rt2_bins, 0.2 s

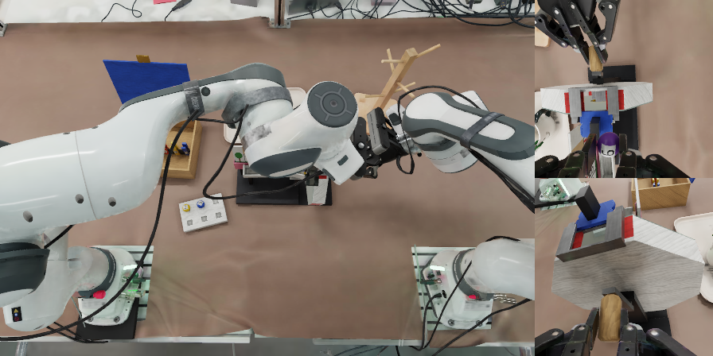R 281 -181 205, -12 67 -73, 98 -1 -18, 23. L 238 -64 324, 14 -4 -99, -99 5 -14, 25. Camera -43 27 1046, 32 1 -95, 0 -100 -1

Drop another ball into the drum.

0 128 128 128 128 128 128 254 133 117 126 128 127 128 255
